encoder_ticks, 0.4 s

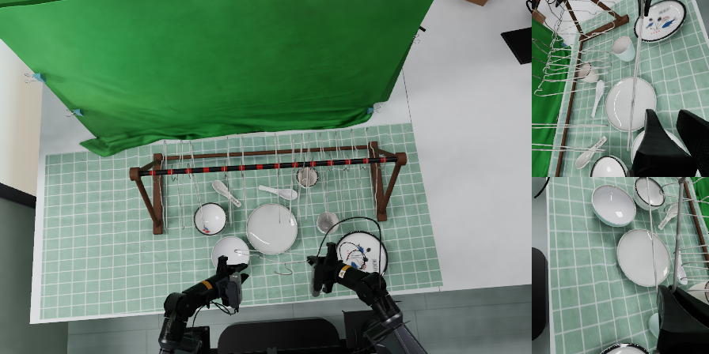R joints 26 64 -49 28 45 -78, 230 -99 219, 39 56 -73, 91 -12 39, 2. L joints -17 58 -48 -46 54 103, 209 103 243, 35 -69 -63, -88 0 -48, 25. Camera 165 41 1524, 24 -2 -97, -7 -100 0
2347,2771,1486,2365,2555,1158,2,1859,2703,1497,1524,2661,3216,25

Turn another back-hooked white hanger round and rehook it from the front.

2532,2858,1313,1960,2654,2007,0,1860,2699,1497,1530,2663,3222,26
